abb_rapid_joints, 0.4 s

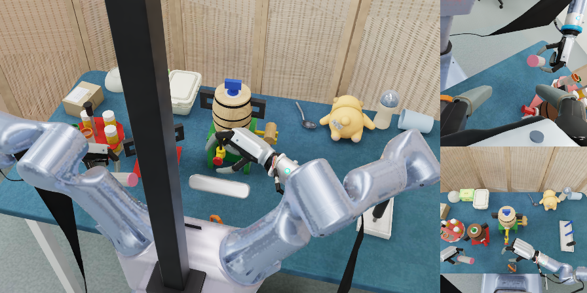R joints 46 -80 4 -102 -106 67 23, 251 15 261, -35 78 -51, 60 61 52, 49, tips 3 65 133, 5 135 140, -7 87 84, -25 86 81, -44 91 80. L joints -6 -52 -22 -93 -43 -35 114, 238 312 115, -37 -62 -69, 93 -25 -27, 38, tips 0 64 137, 1 125 145, 11 83 87, 29 84 82, 48 90 80. Camera -438 -171 1050, 67 17 -72, 24 -97 0
T_ROB_R: MoveAbsJ [46.0,-80.4,4.0,-101.6,-105.9,67.1,22.7], vmax, fine, tool0;
T_ROB_R: g_MoveTo 49.4;
T_ROB_R: Set_thumb [3.2,64.7,132.9];
T_ROB_R: Set_index [5.1,135.1,140.4];
T_ROB_R: Set_middle [-6.9,86.8,83.7];
T_ROB_R: Set_ring [-25.1,86.3,80.8];
T_ROB_R: Set_little [-44.3,91.0,80.1];
T_ROB_L: MoveAbsJ [-6.0,-51.7,-22.3,-92.9,-43.3,-35.4,113.6], vmax, fine, tool0;
T_ROB_L: g_MoveTo 37.5;
T_ROB_L: Set_thumb [-0.5,64.3,136.5];
T_ROB_L: Set_index [0.9,124.6,144.6];
T_ROB_L: Set_middle [11.1,82.6,86.9];
T_ROB_L: Set_ring [29.0,83.6,82.3];
T_ROB_L: Set_little [47.8,89.5,80.0];

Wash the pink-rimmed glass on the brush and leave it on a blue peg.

T_ROB_R: MoveAbsJ [43.8,-83.1,2.6,-101.7,-104.7,68.3,27.7], vmax, fine, tool0;
T_ROB_R: g_MoveTo 56.1;
T_ROB_R: Set_thumb [3.2,65.4,132.8];
T_ROB_R: Set_index [5.1,134.4,140.3];
T_ROB_L: MoveAbsJ [-9.3,-51.0,-22.4,-100.5,-45.0,-32.2,109.8], vmax, fine, tool0;
T_ROB_L: g_MoveTo 21.4;
T_ROB_L: Set_index [0.9,124.4,144.6];
